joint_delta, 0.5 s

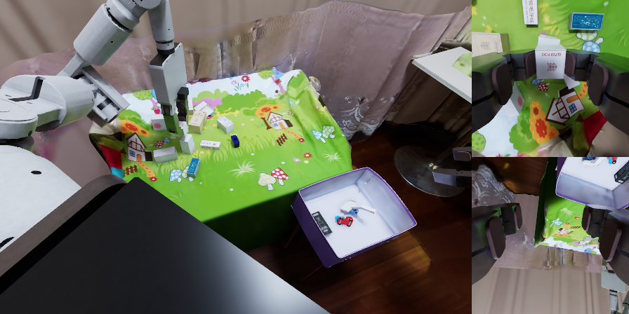R joints 4 53 157 58 151 -52 -77, 695 -249 195, 24 69 -68, -95 33 -1, 101. L joints -135 -49 117 -113 -71 130 17, 415 534 119, -8 0 -100, -92 -39 8, 35. Torso joints 97. Base. Head 34 53. Camera 51 36 710, 50 35 -79, 57 -82 0

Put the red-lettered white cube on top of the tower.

R500500500500500500500499 L515486520494525484526499 B500500498 E500499
